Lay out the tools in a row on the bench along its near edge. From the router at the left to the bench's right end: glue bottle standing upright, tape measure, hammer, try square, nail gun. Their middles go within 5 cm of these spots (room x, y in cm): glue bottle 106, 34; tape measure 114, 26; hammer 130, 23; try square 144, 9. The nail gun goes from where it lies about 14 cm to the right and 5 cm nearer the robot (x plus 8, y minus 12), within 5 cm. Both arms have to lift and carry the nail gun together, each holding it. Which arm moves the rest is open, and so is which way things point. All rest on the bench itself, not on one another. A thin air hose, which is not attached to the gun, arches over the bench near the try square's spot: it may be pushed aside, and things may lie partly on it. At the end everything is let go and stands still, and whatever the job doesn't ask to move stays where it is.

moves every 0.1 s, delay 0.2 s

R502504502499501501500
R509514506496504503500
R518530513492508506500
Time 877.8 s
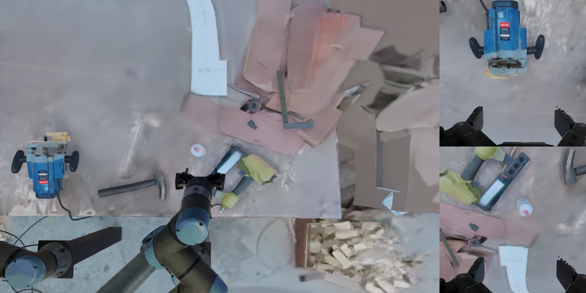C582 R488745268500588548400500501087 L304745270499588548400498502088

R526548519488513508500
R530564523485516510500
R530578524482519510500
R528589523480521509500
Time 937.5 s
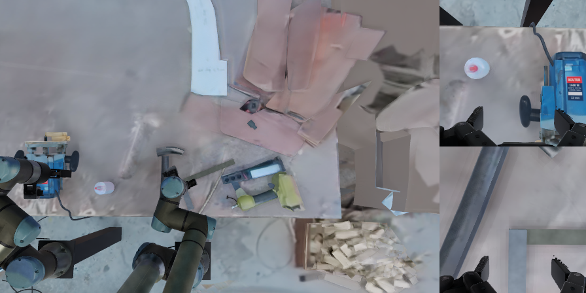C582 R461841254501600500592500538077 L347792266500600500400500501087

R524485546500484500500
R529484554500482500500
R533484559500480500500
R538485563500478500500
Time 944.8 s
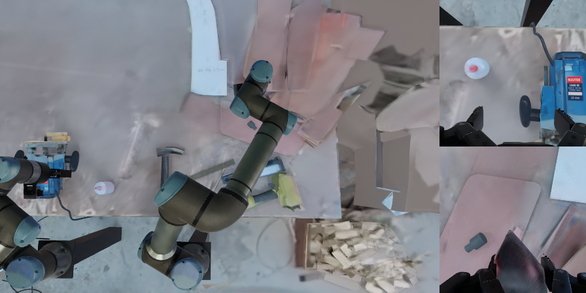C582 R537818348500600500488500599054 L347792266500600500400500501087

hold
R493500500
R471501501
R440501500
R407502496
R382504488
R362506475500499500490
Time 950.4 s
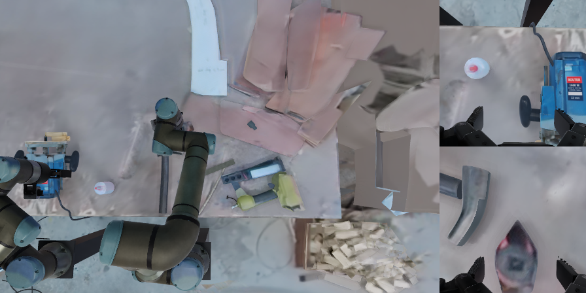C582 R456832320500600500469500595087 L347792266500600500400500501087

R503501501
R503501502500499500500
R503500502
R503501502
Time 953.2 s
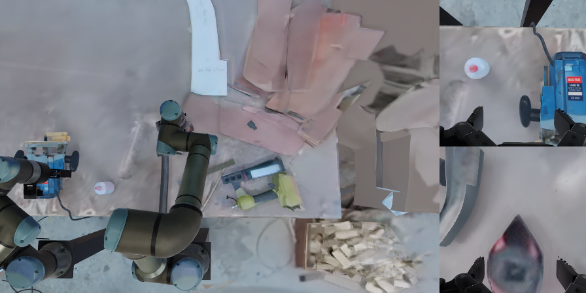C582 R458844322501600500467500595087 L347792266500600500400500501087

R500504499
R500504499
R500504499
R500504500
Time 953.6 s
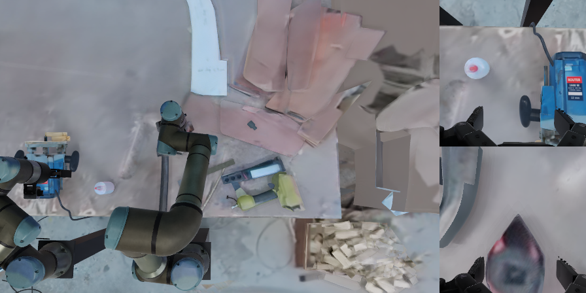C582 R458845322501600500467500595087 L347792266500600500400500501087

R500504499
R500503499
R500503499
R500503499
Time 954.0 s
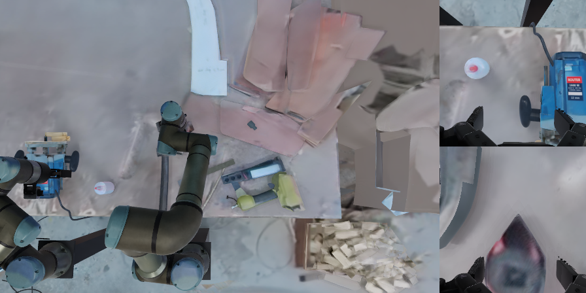C582 R458847322501600500467500595087 L347792266500600500400500501087

R500504499
R500504499
R500504499
R500503499
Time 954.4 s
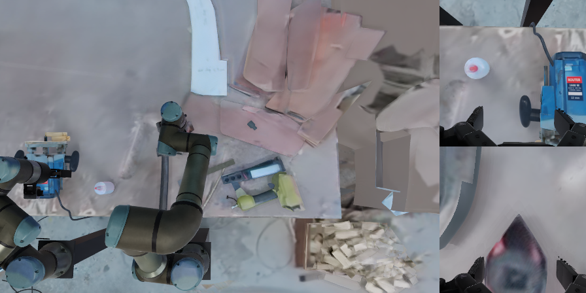C582 R458847322501600500467500595087 L347792266500600500400500501087

R500502499
hold
hold
hold
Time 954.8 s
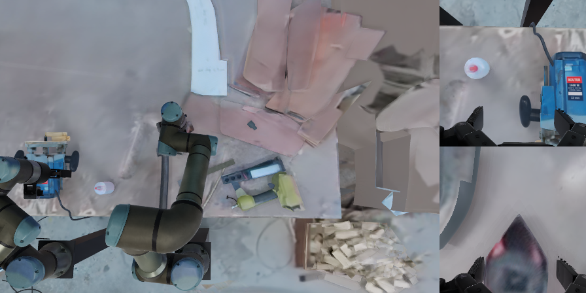C582 R458848322501600500467500595087 L347792266500600500400500501087

R500500500500500500460
R500500500500500500460
R500499500500500500460
R500499500500500500460
R500499500500500500460
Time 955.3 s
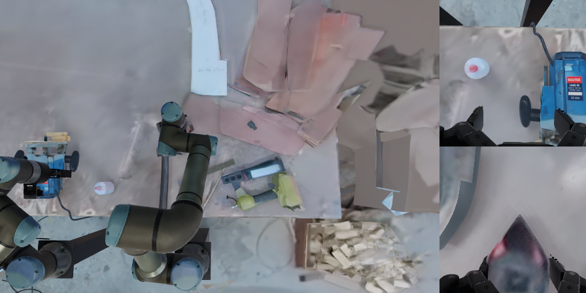C582 R458848321501600500467500595068 L347792266500600500400500501087

R500498500500500500460
R500476500500500500460
R500454500
R500436502
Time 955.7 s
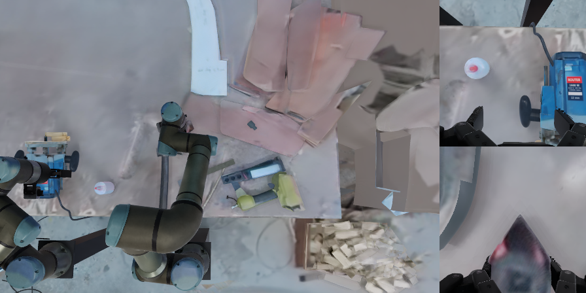C582 R458848321500600500467500595065 L347792266500600500400500501087

R500436501
R500436501
R500436501
R500458502
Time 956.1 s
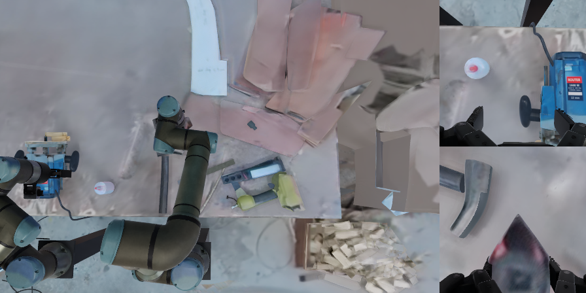C582 R458828321500600499467501595063 L347792266500600500400500501087

R500480501
hold
hold
hold
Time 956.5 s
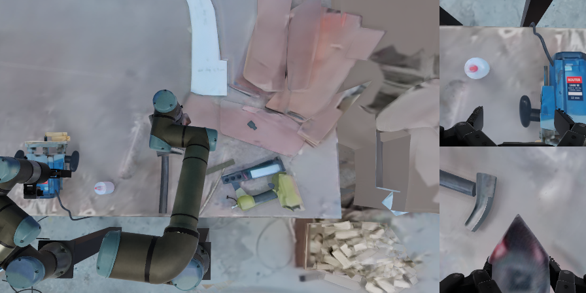C582 R458815321501600500467500595063 L347792266500600500400500501087

hold
R490502495
R464513480
R430528456
R403540428
R393547403
R430531431
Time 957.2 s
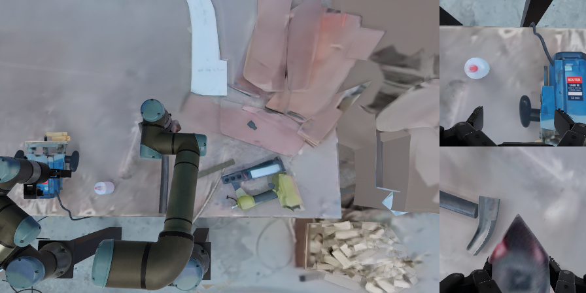C582 R443821312501600500467500595063 L347792266500600500400500501087

R438531421
R445532411
R451530416
R467523427
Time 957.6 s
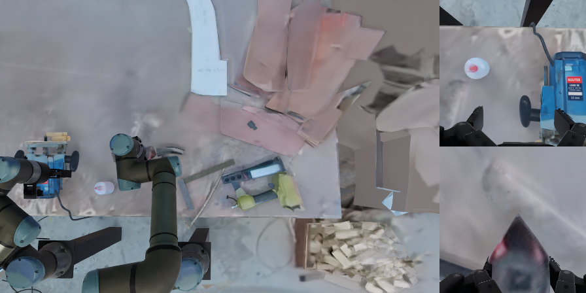C582 R416834283501600500468500595063 L347792266500600500400500501087

R477519436
R478521431
R491509470
R497502493
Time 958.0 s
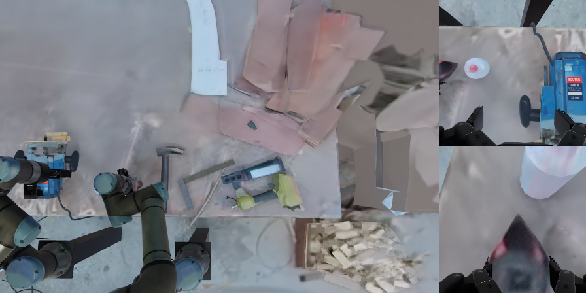C582 R402844254501600500467500595063 L347792266500600500400500501087

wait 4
R500501500
R500503500
R500504500
R500504499
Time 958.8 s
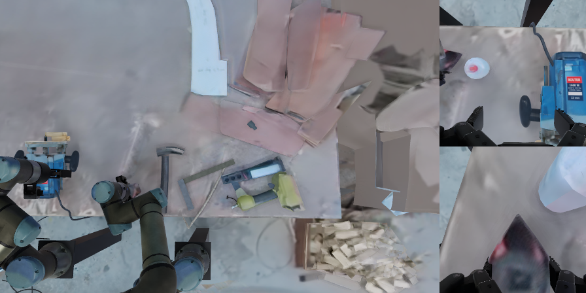C582 R401845249501600500467500595063 L347792266500600500400500501087

R500503499
R500503499
R501504499
R501504499
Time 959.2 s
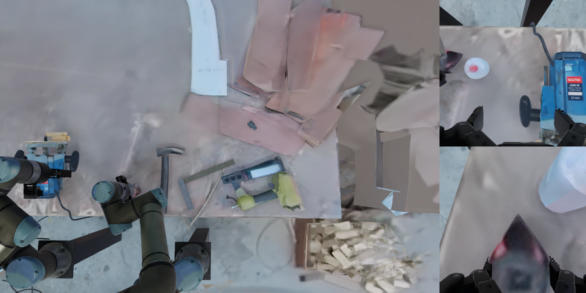C582 R401846249501600500467500595063 L347792266500600500400500501087

R501504499
R500503500
R500503500
R500503500
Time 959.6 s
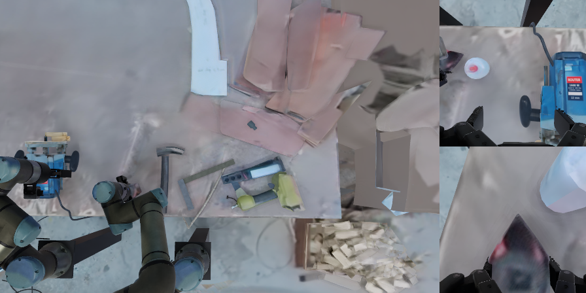C582 R401847249501600500467500595063 L347792266500600500400500501087

R501503499
R501503499
R501502498
R501502498
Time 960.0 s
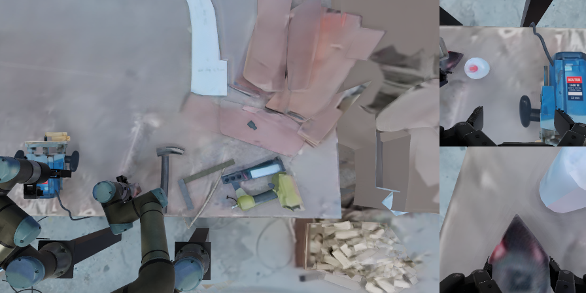C582 R401848249500600501467500595063 L347792266500600500400500501087

R500500500
hold
hold
hold
hold
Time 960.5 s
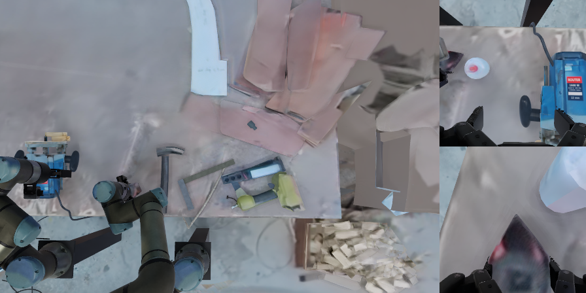C582 R401848249501600500467500595063 L347792266500600500400500501087

R500500500500500500525
R500500500500500500525
R500499500500500500525
R500499500500500500521
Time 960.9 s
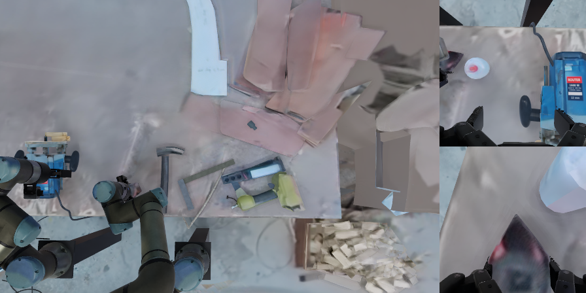C582 R401848249501600500467500595064 L347792266500600500400500501087

R500480500501500500507
R500462500
R500447501
R500449500
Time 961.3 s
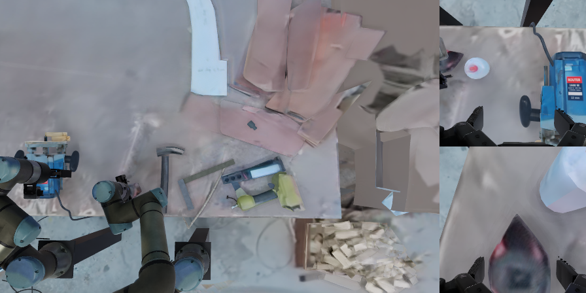C582 R401844249501600500467500595087 L347792266500600500400500501087

R500449500
R500449500
R500466500
R500485500
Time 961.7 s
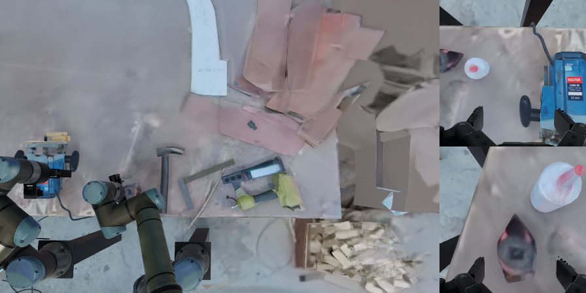C582 R401826249501600501467499595087 L347792266500600500400500501087

hold
hold
hold
hold
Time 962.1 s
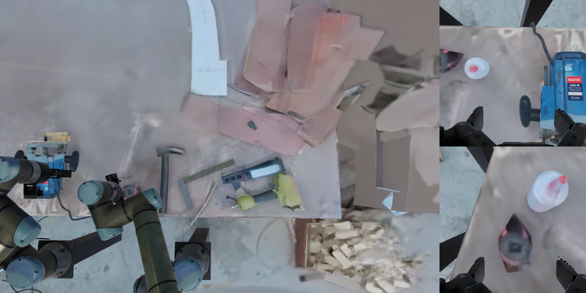C582 R401820249500600501467499595087 L347792266500600500400500501087

hold
hold
hold
hold
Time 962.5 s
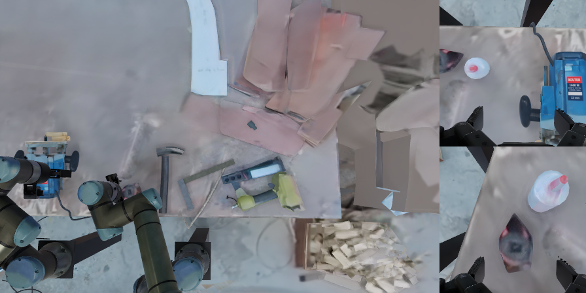C582 R401820249501600501467499595087 L347792266500600500400500501087

hold
hold
hold
hold
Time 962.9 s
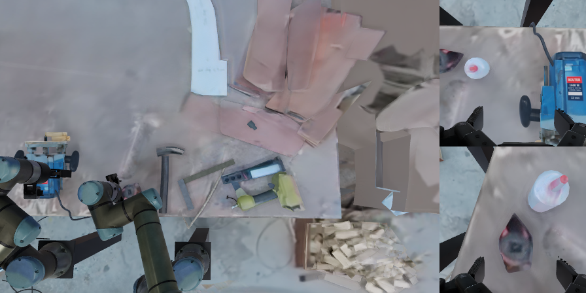C582 R401820249501600501467499595087 L347792266500600500400500501087

hold
hold
hold
hold
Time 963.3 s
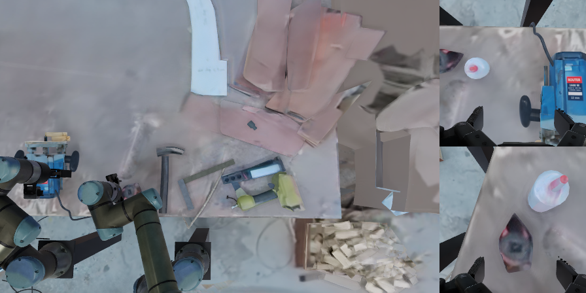C582 R401820249501600501467499595087 L347792266500600500400500501087

done
